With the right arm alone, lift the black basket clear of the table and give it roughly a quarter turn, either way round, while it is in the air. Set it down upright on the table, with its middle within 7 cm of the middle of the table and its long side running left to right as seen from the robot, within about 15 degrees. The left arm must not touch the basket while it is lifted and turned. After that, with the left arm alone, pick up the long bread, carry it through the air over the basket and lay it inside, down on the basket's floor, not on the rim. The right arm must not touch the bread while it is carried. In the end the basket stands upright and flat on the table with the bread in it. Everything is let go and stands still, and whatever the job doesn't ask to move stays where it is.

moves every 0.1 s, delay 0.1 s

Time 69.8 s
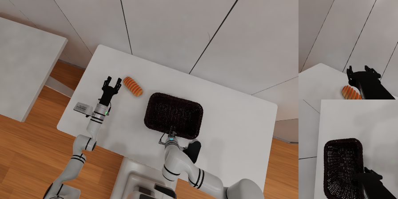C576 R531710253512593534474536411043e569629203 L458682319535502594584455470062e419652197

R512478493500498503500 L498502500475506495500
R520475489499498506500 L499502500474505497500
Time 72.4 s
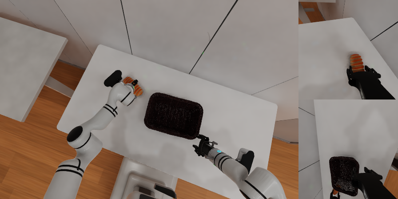C576 R558692242483593532475527407043e609615178 L475720323497590544576474559062e449630245

L503508503
L502504502
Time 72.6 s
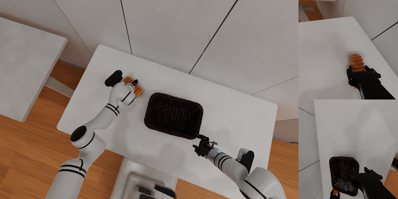C576 R558692242483593532475527407043e609615178 L475722324497590544576474559062e451630245

L502501500
L502500500500499499474
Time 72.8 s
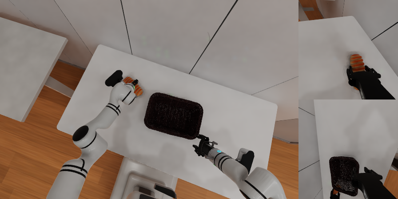C576 R558692242483593532475527407043e609615178 L475723324497590544576474559062e453629245

L502500500500499499474
L501500499500500500483
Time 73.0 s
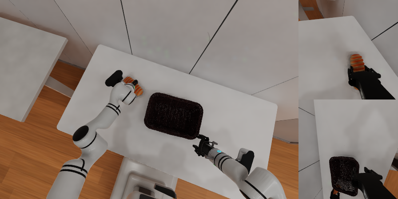C576 R558692242483593532475527407043e609615178 L475723324497590544576473560054e453629245

L501500500500500500483
L500500500500500500483
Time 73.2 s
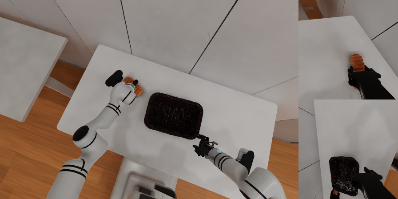C576 R558692242483593532475527407043e609615178 L476723324497590544576473560054e453629245

L500490500
L500480500
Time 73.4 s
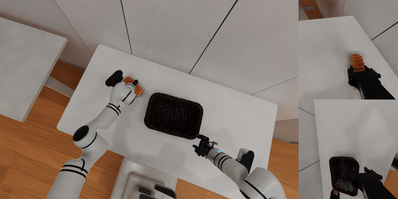C576 R558692242483593532475527407043e609615178 L476722324497590543575473560054e452629245

L497469502
L496463501
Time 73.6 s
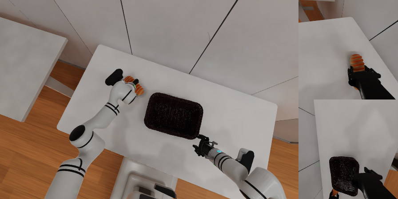C576 R558692242483593532475527407043e609615178 L476715323498590543575473560054e448628246

L497465502
L498471501
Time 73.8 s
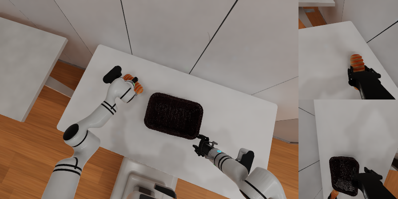C576 R558692242483593532475527407043e609615178 L476710324497590544576473560054e446627247

L498484500
L499495501
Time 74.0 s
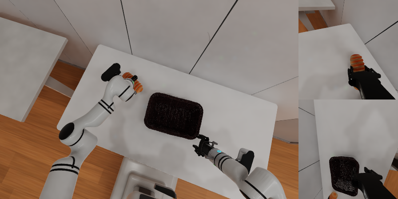C576 R558692242483593532475527407043e609615178 L476705324497590544576473560054e444625248

hold
hold
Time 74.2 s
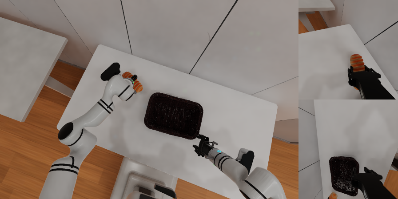C576 R558692242483593532475527407043e609615178 L476704324497590544576473560054e444625248

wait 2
L510492492499501498490
L520484483497502496490
L531479476496503494490
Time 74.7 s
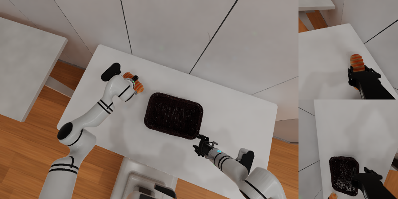C576 R558692242483593532475527407043e609615178 L479702321499591542576473560054e443625248

L537477472496503494490
L542479469498503497490
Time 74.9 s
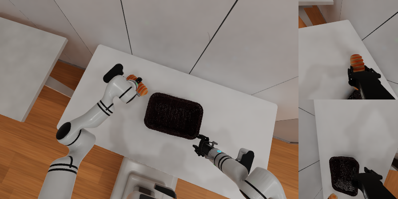C576 R558692242483593532475527407043e609615178 L485698316504592539575471559054e443624248

L544481468
L545487465501501502490
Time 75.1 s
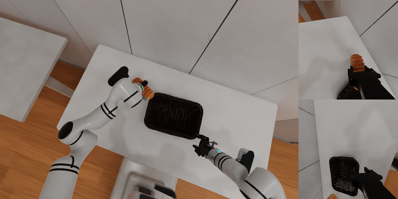C576 R558692242483593532475527407043e609615178 L496693308506592538575471560054e447624248

L545491465502500503490
L545499462504501505490
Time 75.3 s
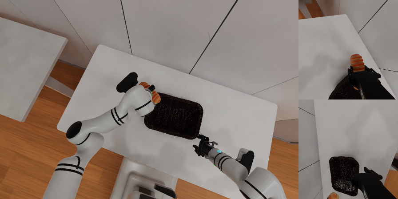C576 R558692242483593532475527407043e609615178 L502691303504592539574471561054e452624248

L544505462505500506490
L540517462502501504490
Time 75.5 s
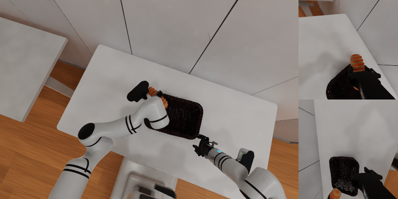C576 R558692242483593532475527407043e609615178 L511692295500591542574472561054e461625246

L536526464501501503490
L526537470
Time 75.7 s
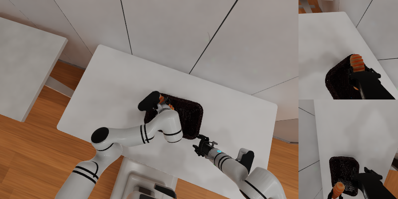C576 R558692242483593532475527407043e609615178 L520697286497590543575474561054e470627241

L521542475
L510539485e510506489
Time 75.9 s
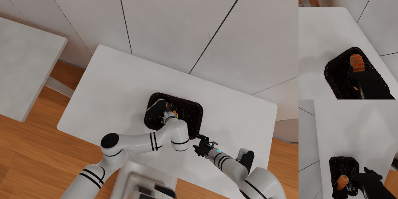C576 R558692242483593532475527407043e609615178 L524703282497590543575473560054e474629238

L505533490e506502494
L502523497
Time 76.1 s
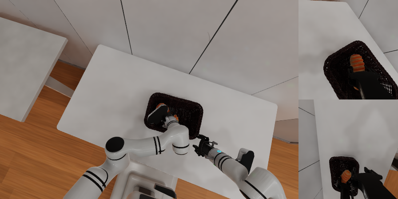C576 R558692242483593532475527407043e609615178 L525713279497590543575474560054e476630235

L502520497
L501515499
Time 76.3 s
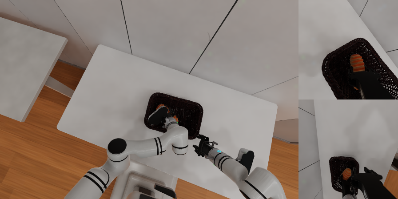C576 R558692242483593532475527407043e609615178 L526717278497590543575474560054e477631234

L501511500
L501506501e501496502
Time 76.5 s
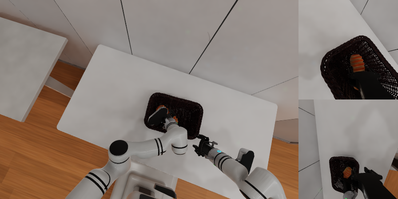C576 R558692242483593532475527407043e609615178 L526719278497590543575474560054e478631233

Le500496504
hold
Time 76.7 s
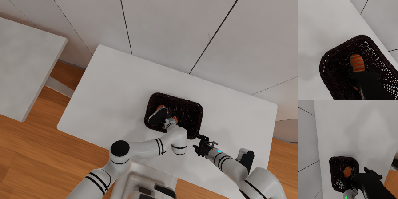C576 R558692242483593532475527407043e609615178 L526720278497590543576474560054e479631233

hold
hold
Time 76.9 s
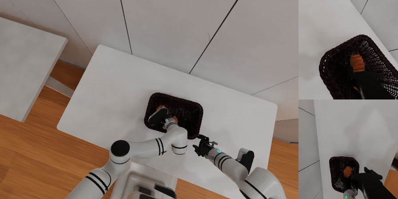C576 R558692242483593532475527407043e609615178 L526720278497590543576474560054e479630233

L500499500500501500514
L500499500500500500509
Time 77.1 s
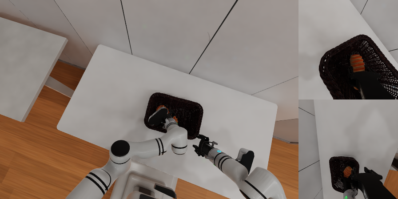C576 R558692242483593532475527407043e609615178 L526720278497590543576474560055e479630233

L499500500500500500506
hold
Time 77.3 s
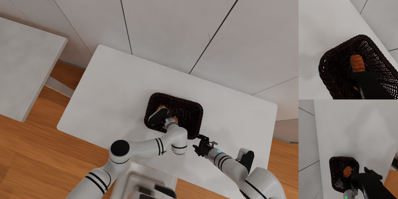C576 R558692242483593532475527407043e609615178 L526720279497590543576474560061e479630233

hold
hold
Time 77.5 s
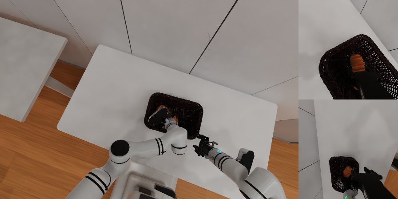C576 R558692242483593532475527407043e609615178 L526720278497590543576474560061e478630233

L499492498
L498484497
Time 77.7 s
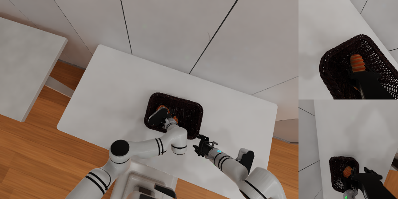C576 R558692242483593532475527407043e609615178 L526719278497590543576474560061e478630234

L498471495
L498462492
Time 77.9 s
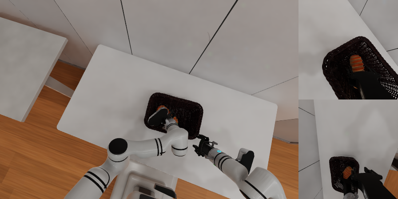C576 R558692242483593532475527407043e609615178 L525715277497590543576474559061e477629235

L502456492e497478517
L505452493e502473516
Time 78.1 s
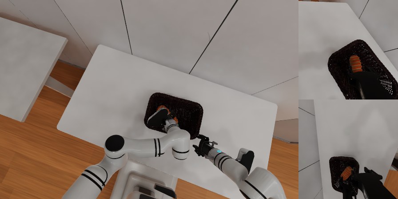C576 R558692242483593532475527407043e609615178 L525707275497590543576474560061e475627238

L507457497
L508467497
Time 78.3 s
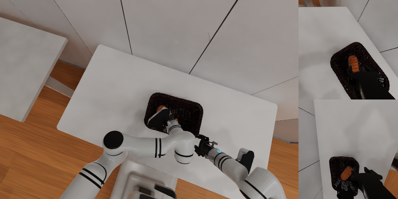C576 R558692242483593532475527407043e609615178 L526698274497590543576474560061e476622241

L506483497
L503494499
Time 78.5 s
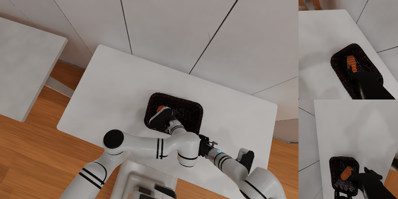C576 R558692242483593532475527407043e609615178 L527693273497590543576474560061e477619242

hold
hold
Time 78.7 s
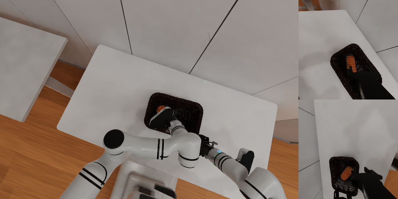C576 R558692242483593532475527407043e609615178 L527692273497590543576474560061e477619242

hold
hold
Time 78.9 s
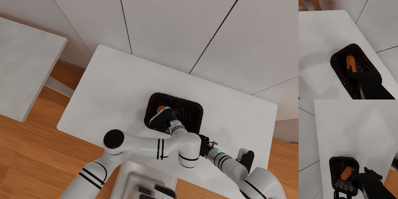C576 R558692242483593532475527407043e609615178 L527692273497590543576474560061e477619242

hold
hold
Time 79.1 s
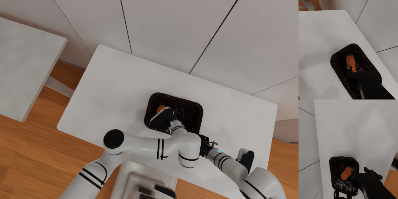C576 R558692242483593532475527407043e609615178 L527692273497590543576474560061e477619242

hold
hold
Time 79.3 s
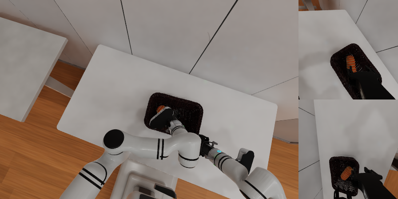C576 R558692242483593532475527407043e609615178 L527692273497590543576474560061e477619242

hold
hold
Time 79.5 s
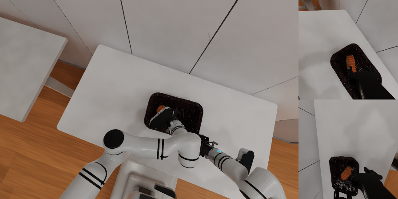C576 R558692242483593532475527407043e609615178 L527692273497590543576474560061e477619242

hold
hold
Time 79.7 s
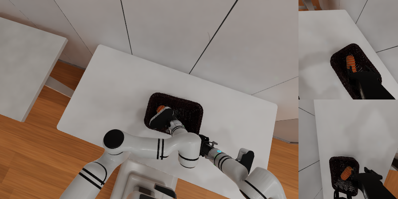C576 R558692242483593532475527407043e609615178 L527692273497590543576474560061e477619242

done
